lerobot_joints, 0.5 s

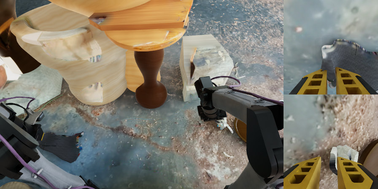R joints 10 104 61 -40 23 6, 335 -237 33, 17 -36 -92, 0 -93 37, 22. L joints 55 116 83 -55 0 52, 218 546 41, 3 4 -100, 6 -100 -4, 9. Camera -4 13 712, 56 9 -82, 5 -100 -8
{"right_j1.pos": 9.5, "right_j2.pos": 104.1, "right_j3.pos": 60.9, "right_j4.pos": -40.3, "right_j5.pos": 22.7, "right_j6.pos": 6.5, "right_grip.pos": 23, "left_j1.pos": 55.3, "left_j2.pos": 116.2, "left_j3.pos": 83.2, "left_j4.pos": -54.5, "left_j5.pos": 0.2, "left_j6.pos": 52.2, "left_grip.pos": 9}

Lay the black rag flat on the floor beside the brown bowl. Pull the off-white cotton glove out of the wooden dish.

{"right_j1.pos": 8.9, "right_j2.pos": 104.4, "right_j3.pos": 60.1, "right_j4.pos": -39.5, "right_j5.pos": 22.8, "right_j6.pos": 6.0, "right_grip.pos": 24, "left_j1.pos": 55.3, "left_j2.pos": 116.2, "left_j3.pos": 83.2, "left_j4.pos": -54.5, "left_j5.pos": 0.2, "left_j6.pos": 52.2, "left_grip.pos": 0}
